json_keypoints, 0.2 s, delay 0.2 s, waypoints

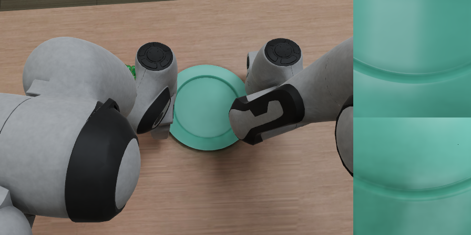R 546 -179 15, 0 -1 -100, 100 -1 0, 70. L 547 71 16, 0 1 -100, -100 0 0, 70. Camera 208 41 915, 32 -1 -95, -4 -100 0
{"right": {"points": [545.9, -178.2, 134.8, 501.1, -178.7, 14.7, 591.5, -179.4, 15.0]}, "left": {"points": [546.2, 69.7, 136.5, 501.5, 71.3, 16.4, 591.5, 71.2, 16.6]}}

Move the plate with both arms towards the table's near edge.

{"right": {"points": [506.4, -177.9, 154.8, 460.8, -177.0, 34.9, 551.9, -177.7, 34.8]}, "left": {"points": [505.4, 52.5, 156.5, 460.2, 53.3, 36.4, 551.2, 52.7, 36.6]}}
